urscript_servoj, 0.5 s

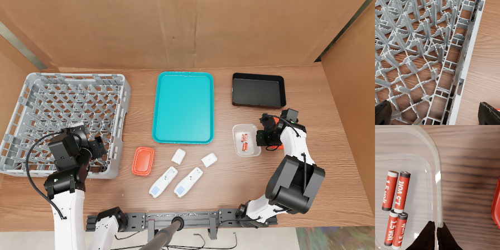R joints -24 103 66 -49 -16 -24, 322 -359 58, 21 18 -96, 1 -98 -19, 1. L joints 16 57 54 -43 1 1, 286 325 227, 65 16 -74, 23 -97 -1, 72. Camera 54 -33 945, 37 0 -93, -4 -100 -1
servoj([-0.4258, 1.7947, 1.1524, -0.8513, -0.2838, -0.4238]) # right
rq_move(252) # right
servoj([0.2742, 0.9962, 0.9371, -0.7553, 0.0130, 0.0138]) # left
rq_move(61) # left

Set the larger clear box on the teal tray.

servoj([-0.1870, 1.7254, 1.2566, -0.9025, -0.2366, -0.1537]) # right
rq_move(255) # right
rq_move(59) # left
